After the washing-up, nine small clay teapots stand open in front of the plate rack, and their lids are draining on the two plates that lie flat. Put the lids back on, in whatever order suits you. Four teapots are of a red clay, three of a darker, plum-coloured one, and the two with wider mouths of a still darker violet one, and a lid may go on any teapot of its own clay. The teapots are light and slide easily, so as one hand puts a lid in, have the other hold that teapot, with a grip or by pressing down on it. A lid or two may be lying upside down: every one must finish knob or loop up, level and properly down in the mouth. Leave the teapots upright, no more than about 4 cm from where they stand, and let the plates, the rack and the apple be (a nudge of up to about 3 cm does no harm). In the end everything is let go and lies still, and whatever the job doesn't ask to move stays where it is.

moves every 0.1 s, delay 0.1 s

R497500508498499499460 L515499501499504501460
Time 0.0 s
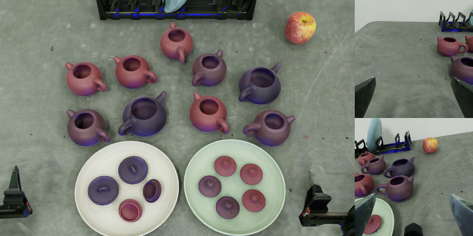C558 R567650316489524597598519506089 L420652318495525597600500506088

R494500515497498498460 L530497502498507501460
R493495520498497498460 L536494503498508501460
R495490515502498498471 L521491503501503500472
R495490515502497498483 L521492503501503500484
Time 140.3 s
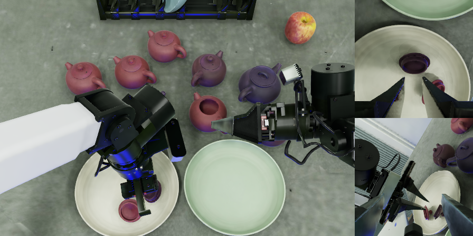C558 R516639332402520507521584550067 L485667317514599502522499402020

L504508500500500500540
L506514501500500500540
L507517501500500500527
L505514501500500500508
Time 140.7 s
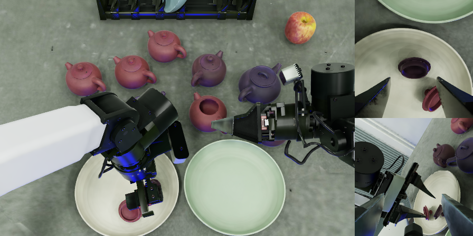C558 R516639332402520507521584550067 L486670318514599502522499402056

L505512501
L504510500
L503510499
L502509500
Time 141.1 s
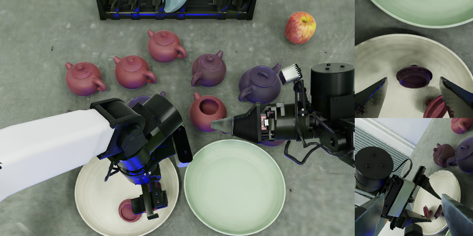C558 R516639332402520507521584550067 L488674318514599502521499402061

L501510500
L501509500
L500506500
L500503500
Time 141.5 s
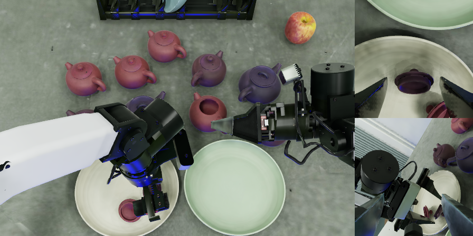C558 R516639332402520507521584550067 L489676318514599502522499402061

L500502499
L500502499
L500502499
L499502500
hold
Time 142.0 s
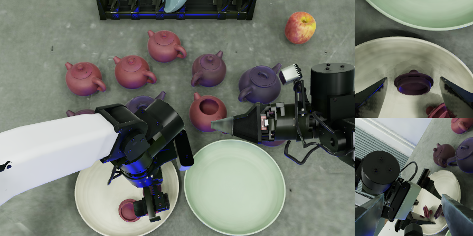C558 R516639332402520507521584550067 L489677318514599502522499402061

hold
hold
hold
R501500500500500500460 L500500500500500500460
R501500500500500500460 L500500500500500500460
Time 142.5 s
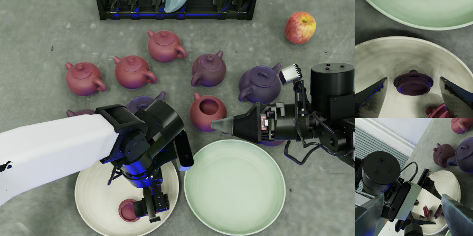C558 R516639332402520507521584550060 L489677318514599502522499402054

R500500500500500500474 L500500500500500500460
R500500500500500500493 L500500500500500500460
L500500500500500500460
L500500500500500500460
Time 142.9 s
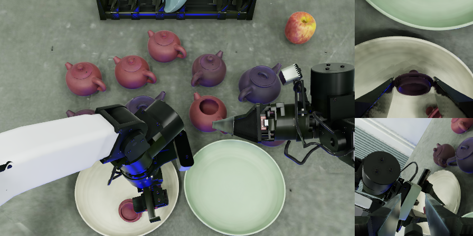C558 R516639332402520507521584550028 L489677318514599502522499402045

hold
R499500500 L500493501505498494490
R497501500 L501485501509496488490
R496502500 L502479503512495484490
R495503501 L507475505513495482490
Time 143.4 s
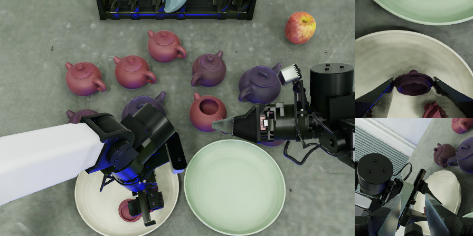C558 R515639332402520506520584550028 L488675317521597509524503403045

R495504502 L507475506513495482490
R496504502 L507475506513495482490
R496504502 L507475506514495482490
R496505502 L507474506514495482490
